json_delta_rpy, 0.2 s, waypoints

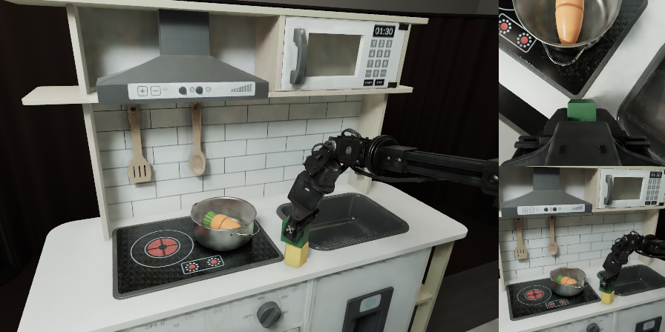R 274 24 64, 28 19 -94, 54 -84 0, 26. Camera -102 289 356, 84 -39 -38, -41 -91 3

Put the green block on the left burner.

{"arm": {"position": {"x": 1.9, "y": 0.1, "z": -2.6}, "rotation": {"roll": 0.0, "pitch": -0.1, "yaw": 0.0}, "grip": 0.30}}
